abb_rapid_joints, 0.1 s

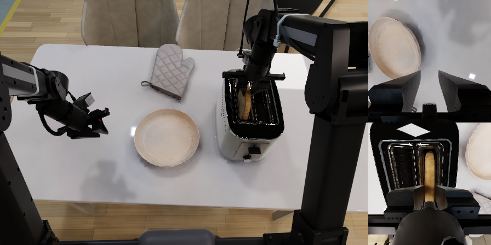R joints 4 127 100 -61 1 9, 425 -221 209, -2 0 -100, 9 100 0, 17. L joints 7 118 65 -35 29 3, 339 221 143, 2 -43 -90, -9 90 -43, 30. Camera -7 4 791, 50 -4 -86, -5 -100 2
T_ROB_R: MoveAbsJ [4.1,127.5,100.3,-60.9,1.4,9.0], vmax, fine, tool0;
T_ROB_R: g_MoveTo 16.7;
T_ROB_L: MoveAbsJ [6.7,118.5,64.6,-34.9,28.7,3.2], vmax, fine, tool0;
T_ROB_L: g_MoveTo 29.6;

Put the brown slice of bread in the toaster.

T_ROB_R: MoveAbsJ [4.1,128.1,99.7,-59.5,1.3,8.7], vmax, fine, tool0;
T_ROB_R: g_MoveTo 14.3;
T_ROB_L: g_MoveTo 30.0;
